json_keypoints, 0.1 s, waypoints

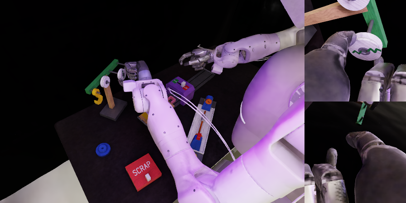R 511 -38 183, 15 95 -28, -84 27 47, 25, tips -55 -79 196, -50 -108 195, -28 -77 100, -9 -79 93, 10 -87 83. L 573 268 241, 90 40 -19, 44 -82 37, 43, tips -53 71 198, -54 127 200, -23 75 103, -3 77 97, 16 85 87. Camera 59 525 703, 52 -42 -75, -63 -78 -1
{"right": {"points": [493.3, -151.5, 216.2, 530.0, -43.6, 172.7, 492.4, -31.5, 193.8], "thumb": [-54.6, -78.5, 195.8], "index": [-49.8, -108.1, 195.4], "middle": [-27.7, -76.6, 99.7], "ring": [-8.9, -79.3, 93.3], "little": [9.5, -86.8, 82.8]}, "left": {"points": [465.1, 219.3, 262.8, 586.6, 241.8, 252.2, 558.5, 293.6, 228.9], "thumb": [-52.7, 71.0, 198.2], "index": [-53.5, 126.9, 199.7], "middle": [-22.6, 75.3, 102.8], "ring": [-2.9, 77.3, 97.1], "little": [15.6, 84.8, 87.2]}}

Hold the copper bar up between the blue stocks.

{"right": {"points": [492.5, -152.2, 221.1, 527.8, -47.9, 168.1, 488.4, -34.6, 188.1]}, "left": {"points": [465.2, 219.4, 262.8, 577.1, 259.6, 244.3, 568.3, 275.9, 236.9], "thumb": [-52.7, 70.9, 198.2], "index": [-53.5, 126.8, 199.7]}}
